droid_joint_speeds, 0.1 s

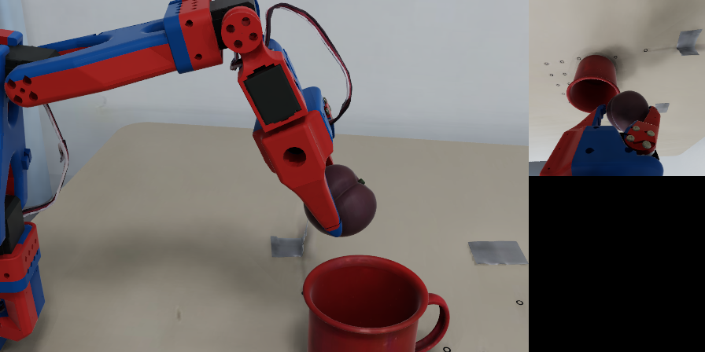R joints -5 9 -21 78 85, 270 28 121, 40 4 -92, 3 100 6, 53. Camera 244 -393 359, -5 89 -45, 100 6 0

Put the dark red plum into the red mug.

[0.24, 0.26, -0.30, -0.03, 0.27, 0.89]
